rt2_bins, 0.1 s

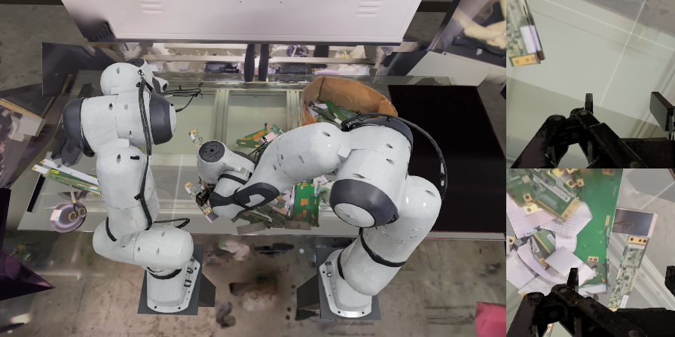R 239 171 103, 5 10 -99, -77 63 3, 88. L 560 419 74, 1 0 -100, -37 93 0, 61. Camera -179 24 1129, 46 1 -89, 2 -100 0

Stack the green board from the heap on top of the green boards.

0 124 136 116 123 131 121 0 133 149 126 128 128 123 82
